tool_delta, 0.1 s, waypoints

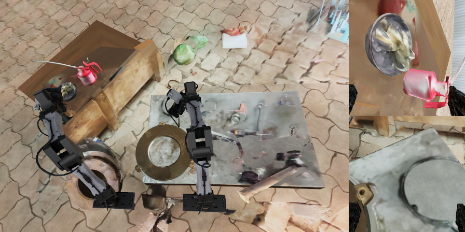R -103 1036 622, -61 72 34, 50 2 86, 93. L -725 935 654, -32 55 77, 6 -80 60, 93. Camera 1158, -8 88 47, 100 9 0

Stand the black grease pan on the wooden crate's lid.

R500500500500500499501 L494509477500495511501
